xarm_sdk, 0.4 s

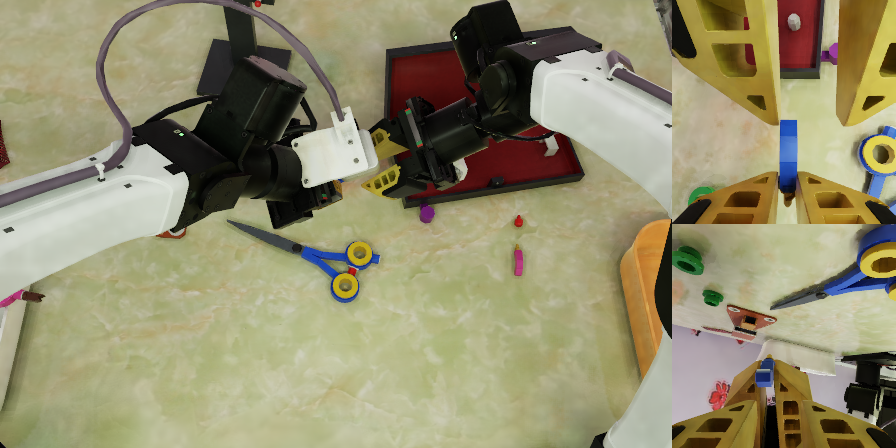R 338 -61 125, -12 80 -58, -94 -27 -18, 22. L 339 -17 103, 33 -58 -75, -94 -27 -21, 9. Camera 2 3 707, 42 -4 -91, -2 -100 4
right.set_servo_cartesian([337.5, -60.6, 125.3, -162.6, 52.4, -59.9])
right.set_gripper_position(199)
left.set_servo_cartesian([338.5, -16.9, 103.3, -164.1, -39.1, -84.3])
left.set_gripper_position(82)

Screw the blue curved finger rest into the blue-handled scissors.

right.set_servo_cartesian([344.3, -46.8, 113.8, -159.9, 50.7, -58.0])
right.set_gripper_position(210)
left.set_servo_cartesian([338.3, -16.7, 103.1, -164.2, -39.0, -84.2])
left.set_gripper_position(0)
